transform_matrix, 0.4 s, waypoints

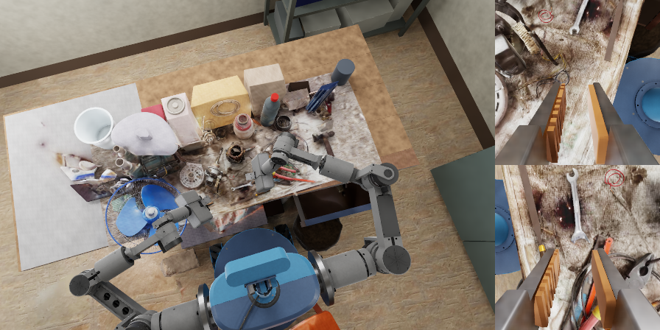R 399 -91 110, 3 27 -96, 99 -11 0, 20. L 359 116 119, 19 -50 -85, -94 -34 -1, 14. Camera 175 3 1348, 23 -7 -97, -28 -96 0
right matrix: 0.107 0.994 0.026 0.399 0.955 -0.110 0.274 -0.091 0.275 -0.005 -0.961 0.110; gripper: 0.020
left matrix: 0.288 -0.940 0.186 0.359 -0.799 -0.342 -0.495 0.116 0.529 -0.006 -0.849 0.119; gripper: 0.014

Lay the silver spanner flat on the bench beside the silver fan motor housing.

done
